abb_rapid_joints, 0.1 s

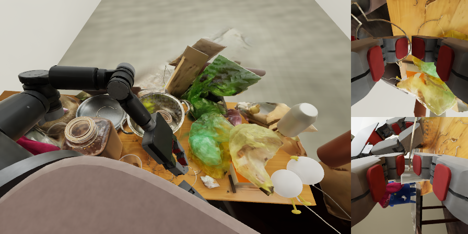R joints -118 73 -158 82 -5 29 -108, 196 78 144, 32 95 -7, -2 -7 -100, 23. L joints 30 59 -11 -92 98 -59 6, 269 99 110, 1 -52 -85, 88 41 -25, 7. Torso joints 320. Base. Head 29 56. Camera 71 39 793, 49 26 -83, 48 -88 1
T_ROB_R: MoveAbsJ [-118.3,73.3,-157.8,82.0,-5.0,29.2,-107.5], vmax, fine, tool0;
T_ROB_R: g_MoveTo 22.9;
T_ROB_L: MoveAbsJ [29.9,59.1,-10.7,-91.6,98.0,-58.9,5.6], vmax, fine, tool0;
T_ROB_L: g_MoveTo 7.2;
Set_torso [320.4];
Set_base [0.0,0.0,0.0];
Set_head [28.6,56.1];

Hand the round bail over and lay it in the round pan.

T_ROB_R: g_MoveTo 31.6;
T_ROB_L: g_MoveTo 6.5;
Set_base [-0.1,0.1,0.0];
